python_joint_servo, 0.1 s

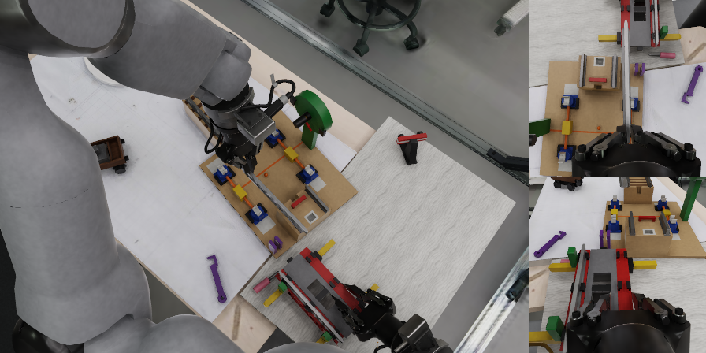R joints -72 62 14 118 -14 -27 -67, 294 13 53, 11 76 -64, 99 -15 0, 30. L joints 90 69 -19 -117 -64 -14 30, 341 280 175, -2 -18 -98, -99 14 -1, 6. Camera 91 35 1016, 29 24 -93, 64 -77 0
right.servo_j([-1.255, 1.087, 0.247, 2.068, -0.245, -0.471, -1.166])
right.gripper.move(0.030)
left.servo_j([1.578, 1.201, -0.328, -2.051, -1.125, -0.240, 0.524])
left.gripper.move(0.006)

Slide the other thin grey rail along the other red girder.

right.gripper.move(0.019)
left.servo_j([1.788, 1.167, -0.383, -2.021, -1.083, -0.186, 0.371])
left.gripper.move(0.000)
